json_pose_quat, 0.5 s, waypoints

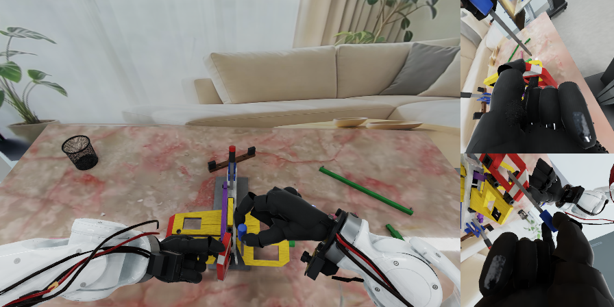R 290 -34 292, -37 92 -11, -93 -36 8, 12, tips 7 -145 184, 13 -155 178, -26 -133 97, -14 -131 88, 7 -125 77. L 294 1 189, 11 -99 1, 0 -1 -100, 27, tips -43 132 192, -35 153 185, -41 124 94, -31 126 85, -12 122 85. Camera 96 -12 689, 68 -1 -73, 0 -100 1
{"right": {"position": [0.290, -0.034, 0.292], "rotation": [0.353, -0.600, 0.441, 0.567], "gripper": 0.012, "thumb": [0.007, -0.145, 0.184], "index": [0.013, -0.155, 0.178], "middle": [-0.026, -0.133, 0.097], "ring": [-0.014, -0.131, 0.088], "little": [0.007, -0.125, 0.077]}, "left": {"position": [0.294, 0.001, 0.189], "rotation": [0.040, -0.037, 0.704, -0.709], "gripper": 0.027, "thumb": [-0.043, 0.132, 0.192], "index": [-0.035, 0.153, 0.185], "middle": [-0.041, 0.124, 0.094], "ring": [-0.031, 0.126, 0.085], "little": [-0.012, 0.122, 0.085]}}

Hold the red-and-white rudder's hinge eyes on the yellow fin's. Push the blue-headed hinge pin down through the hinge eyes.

{"right": {"position": [0.321, -0.022, 0.322], "rotation": [0.368, -0.603, 0.431, 0.562], "gripper": 0.000, "index": [0.013, -0.155, 0.179]}, "left": {"rotation": [0.038, -0.040, 0.702, -0.710], "gripper": 0.013, "index": [-0.035, 0.154, 0.185], "little": [-0.012, 0.123, 0.085]}}
